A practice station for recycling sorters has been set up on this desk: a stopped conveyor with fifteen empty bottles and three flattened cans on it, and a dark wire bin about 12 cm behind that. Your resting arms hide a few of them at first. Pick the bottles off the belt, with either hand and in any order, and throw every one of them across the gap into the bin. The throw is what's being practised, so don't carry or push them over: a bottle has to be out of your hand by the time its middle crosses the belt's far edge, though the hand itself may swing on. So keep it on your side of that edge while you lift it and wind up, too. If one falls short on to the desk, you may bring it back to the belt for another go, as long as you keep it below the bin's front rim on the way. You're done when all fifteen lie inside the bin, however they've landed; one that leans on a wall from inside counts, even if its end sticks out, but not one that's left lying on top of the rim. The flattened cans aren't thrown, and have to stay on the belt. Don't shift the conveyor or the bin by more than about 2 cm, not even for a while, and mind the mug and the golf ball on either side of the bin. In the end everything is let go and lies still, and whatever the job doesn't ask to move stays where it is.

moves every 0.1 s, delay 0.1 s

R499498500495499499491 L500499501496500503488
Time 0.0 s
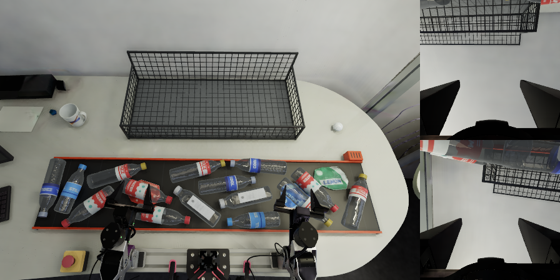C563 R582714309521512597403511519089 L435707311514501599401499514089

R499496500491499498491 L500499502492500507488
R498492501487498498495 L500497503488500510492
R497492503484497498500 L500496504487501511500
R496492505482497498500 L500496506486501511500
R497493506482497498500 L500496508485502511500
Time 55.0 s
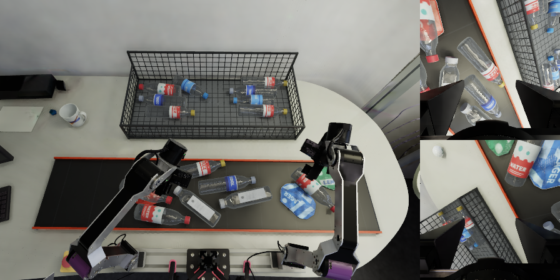C563 R593694330512591540446539425080 L473693318511591540542459581076

R515533487490507504500 L513533481490505504500
R515533487490507504500 L513533481489505504500
R514533488490507505500 L513532482489505504500
R514533488489508505500 L513532482490505504500
R514533488489508505500 L513532482490505504500
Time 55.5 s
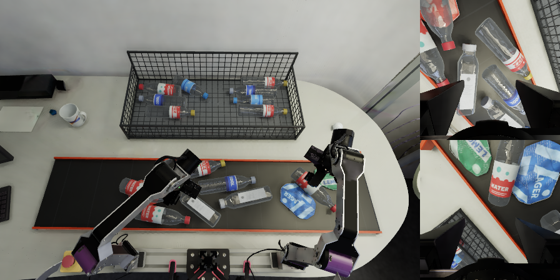C563 R599709324508597523436523427080 L479707310508597524551475583076

R514533488490507505500 L513533482490505504500
R514532488490507505500 L512532483490505504500
R509521492493504503500 L507521488493503503500
R507518493494504503500 L506518490494503502500
R507517494495504502500 L508517490494503502500
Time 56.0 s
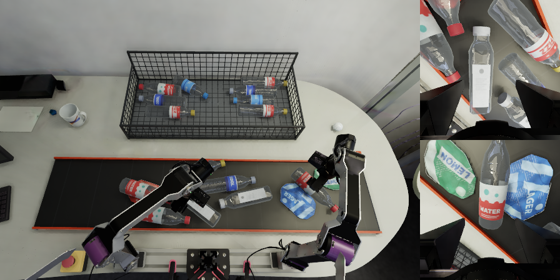C563 R605721320504599510429510431080 L484719303505599511557488581076

R508518493495504502500 L508518489494503502500
R506514494495503502500 L505515492496502502500
R504510495496502502500 L503511493497502502500
R503508497497502501500 L504510494497501501500
R503506498 L504509494497501501500
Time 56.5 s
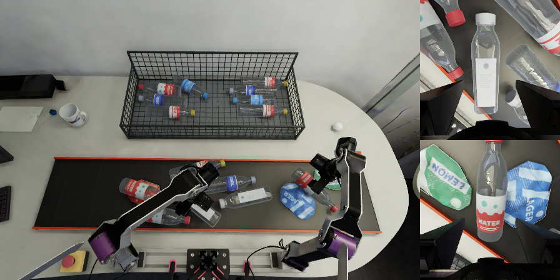C563 R607727318501600504425504434080 L487725300503600504561495579076

R502506497498501501500 L503508495497501501500
R503506497498501501500 L503508495497501501500
R503506497 L503508496497501501500
R502505498498501501500 L503508495497501501500
R501504498 L502505497
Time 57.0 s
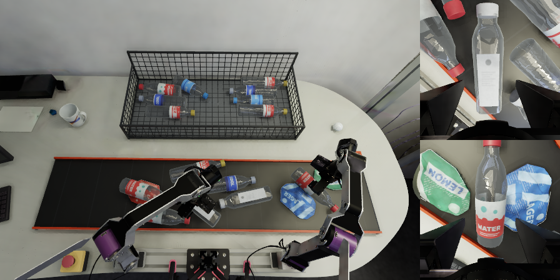C563 R608729317500600502424502435080 L489729298502600500562499579076

R500502499 L501503498
hold
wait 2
R500512499 L500513499
R500524500 L500524499
R499532498 L498532497
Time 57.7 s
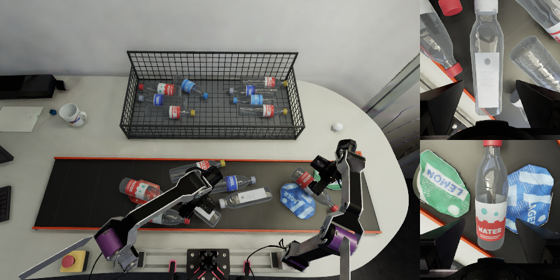C563 R609733317500600502424502435080 L489733298502600500562498578076

R499534497 L498533497
R499528497 L498528497
R499523497 L498523498
R500515498499501500460 L499515498499500501460
R500510499499501500460 L499509499499500501460
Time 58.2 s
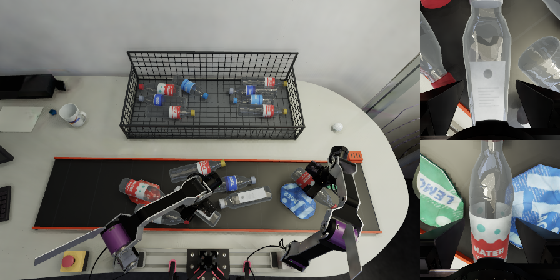C563 R608745317500600501424501435067 L489745297501600500562499578063

R500503499500500500460 L500503499500500500460
R500500500500500500460 L500500499500500500460
R500488500500500500460 L499488500500500500460
R499477500500500500460 L498476500500500500460
R496458501503499498490 L496458504504499498490
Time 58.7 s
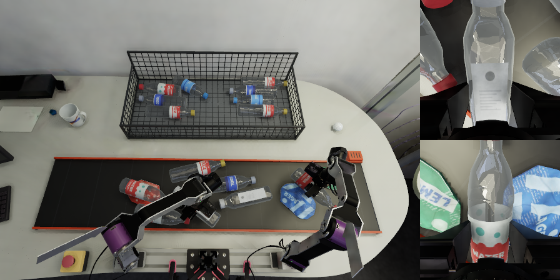C563 R608743315498600499424498435050 L488743296499600498562502578049

R494444506509498495490 L496444509509498496490
R492444507515496493490 L493444510516496493490
R491450506518494491490 L492449511520495491490
R488455504519493491490 L489453509521495491490
R487456504519493491490 L487456508520495492490
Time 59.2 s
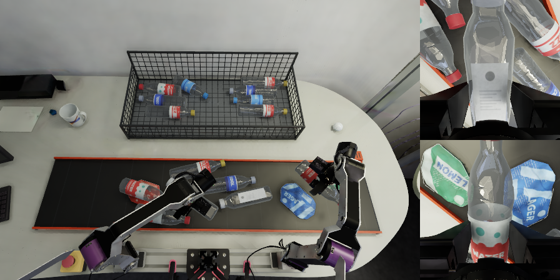C563 R605721317508598520428519433050 L484720301507597522557478579049

R485457503518493491490 L485457508520495492490
R484458503518493491490 L485458509520495492490
R483458503519493491490 L484458509520495491490
R484458503519493490490 L484458509520496491490
R484458502518493490490 L482458509520495492490
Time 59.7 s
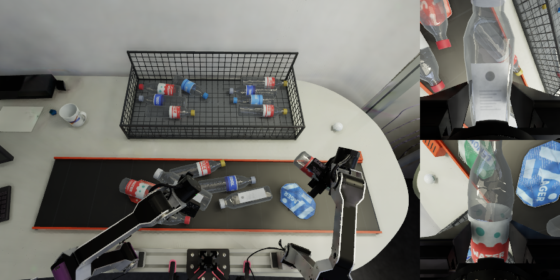C563 R598702319517586548439548436050 L477701306515584553546447571049

R483459502518493490490 L482459509521495492490
R482459502518493491490 L482460509520495492490
R481459502519493491490 L481460509520496492490
R481459502519493491490 L480460510520495492490
R481460501518493491490 L478460510520495492490
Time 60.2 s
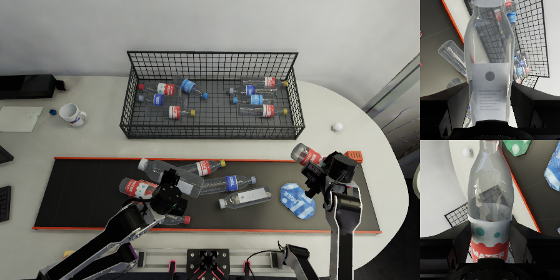C563 R591684321522565572454572449050 L469683310518559579533421552049

R480460501518493491490 L477461510520494492490
R480460501518493491490 L477461510520494492490
R479461501518493492490 L477462510520494492490
R479461501518493492490 L476462511520494492490
R479461501518493492490 L475462510520494492490
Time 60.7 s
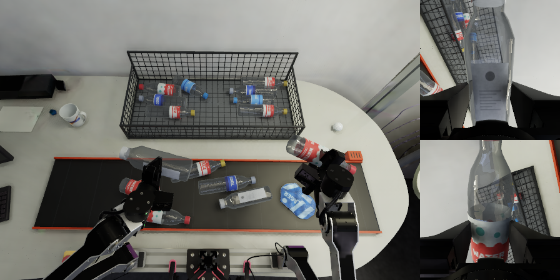C563 R582665322521538590470590469050 L460664316517527595520405524049

R479461501518493492490 L476463510520494492490
R479462501518493492490 L476463509519494492490
R479463501517493492490 L476464510519494492490
R480465500517493492490 L477465509520494493490
R482467500517494493490 L479468508519493493490
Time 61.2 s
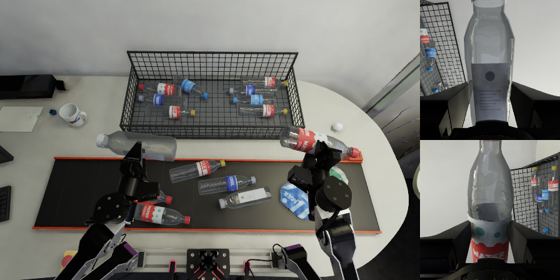C563 R573647324514508599487599494050 L450646321510492599506401491049

R485471500517494493490 L481473507519494493490
R486474500517494493490 L484475507519494493490
R488478499517493492490 L486481507519496496490
R489481499517493492490 L489484507519498499490
R493484499518497496519 L489488507519498501524
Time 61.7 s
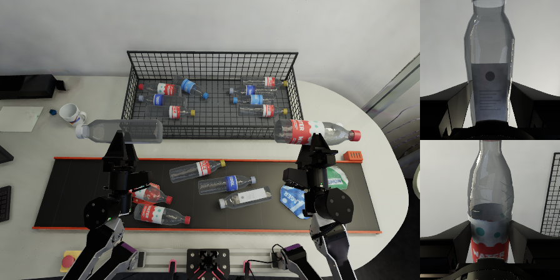C563 R565634324501477597499597523050 L443632323502457590498410457049

R495487500520500499519 L491490506520498501524
R496495501512500500516 L495498506511499501520
R498504502 L498504506
R499503501 L499502502
hold
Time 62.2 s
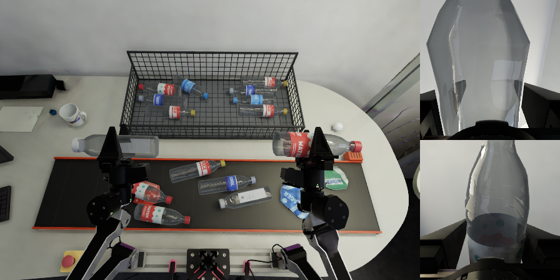C563 R565631324502461592500592539068 L441630325501443582500418443071

L498499499
hold
hold
hold
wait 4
R499502500494500500460 L501502500493500500460
